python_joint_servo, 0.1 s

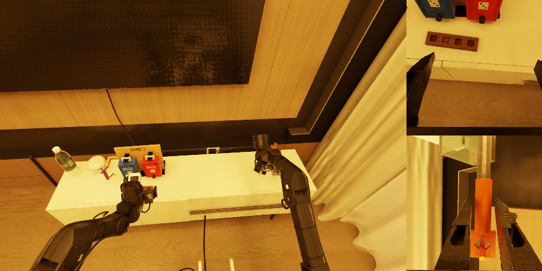R joints 10 122 -128 30 -42 -142, 587 -342 169, 57 -55 -61, 69 72 0, 21. L joints -21 67 -38 -22 24 -4, 379 285 220, 81 6 -58, 7 -100 0, 100. Camera -51 62 965, 70 -5 -71, -6 -100 1
right.servo_j([0.170, 2.121, -2.233, 0.516, -0.735, -2.487])
right.gripper.move(0.021)
left.servo_j([-0.358, 1.177, -0.665, -0.378, 0.412, -0.070])
left.gripper.move(0.100)

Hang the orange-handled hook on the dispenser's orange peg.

right.servo_j([0.170, 2.114, -2.216, 0.505, -0.734, -2.488])
right.gripper.move(0.042)
left.servo_j([-0.465, 1.047, -0.632, -0.285, 0.509, -0.082])
left.gripper.move(0.101)
